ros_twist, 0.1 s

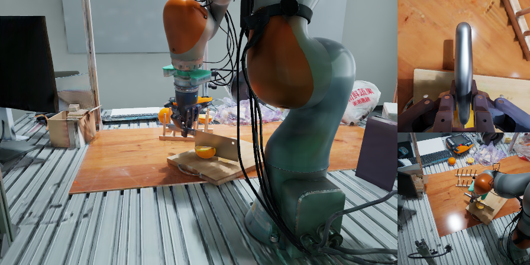R 452 173 89, 21 -1 -98, 64 -75 14, 21. Camera -584 314 407, 94 -17 -29, -18 -98 0

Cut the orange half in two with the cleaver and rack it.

twist: {linear: {x: 0.000, y: -0.001, z: -0.009}, angular: {x: 0.00, y: 0.00, z: 0.00}}
gripper: {position: 0.000}
